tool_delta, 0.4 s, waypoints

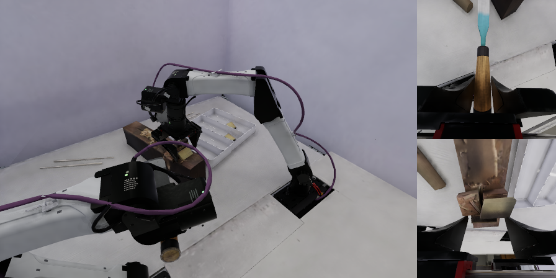R -85 503 608, -9 98 15, 66 -6 75, 86. L -94 464 301, -9 73 68, 96 -12 25, 33. Camera 633, 0 60 80, 100 0 0

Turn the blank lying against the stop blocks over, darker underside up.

R496498500499502498499 L500500500500500500489
